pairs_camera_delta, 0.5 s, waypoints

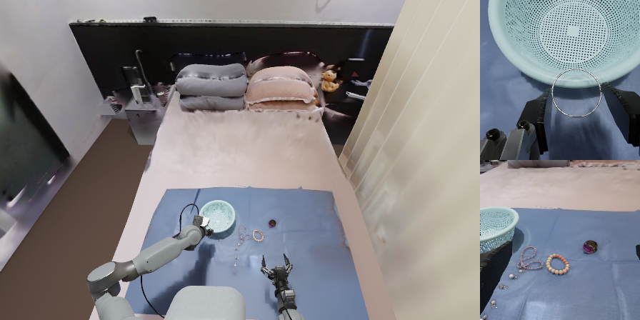R 160 452 1159, -10 -54 84, 100 -5 8, 100. L -182 398 1371, 12 22 97, 97 17 -16, 43. Camera 1395, 0 -69 -73

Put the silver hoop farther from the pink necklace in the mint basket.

L: position x=+40 y=-61 z=+113 rotation rx=-0.8 ry=-0.2 rz=-0.3 grip=-6
